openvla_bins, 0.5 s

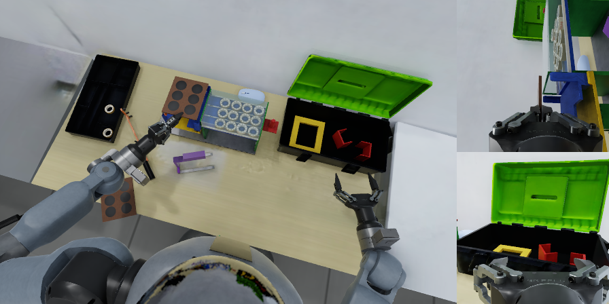R 403 68 852, -2 -84 55, 100 -2 1, 103. L -153 -121 842, 70 -68 23, 0 32 95, 5. Camera 948, 0 -31 -95

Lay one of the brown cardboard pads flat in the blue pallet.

128 128 128 128 128 128 255 129 131 140 129 129 128 0
